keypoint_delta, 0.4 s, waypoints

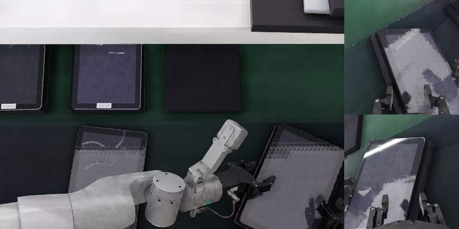R 333 1040 138, -26 56 79, 88 48 -4, 50. L 185 1040 203, 78 55 30, 59 -47 -65, 49. Camera 1098, 0 95 31, 100 0 0

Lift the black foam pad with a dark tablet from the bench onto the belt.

R492515501493500498501504499 L509514495502497497496502502
